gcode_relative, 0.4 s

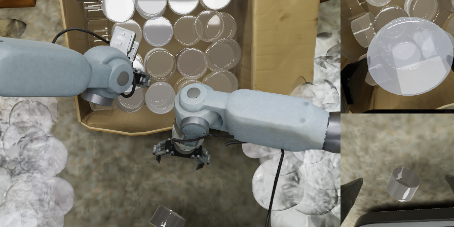R 308 -20 192, -22 12 -97, -17 -98 -8, 101. L 527 111 313, 42 -2 -91, -30 -95 -12, 93. Camera 103 4 1195, 33 0 -94, -1 -100 0

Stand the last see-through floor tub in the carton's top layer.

T1 G91 G1 X-31.6 Y6.9 Z-20.2 A0.5 B6.7 C-6.3 S101.4
T2 G91 G1 X41.9 Y-8.8 Z-2.5 A-0.5 B-2.0 C1.9 S75.9
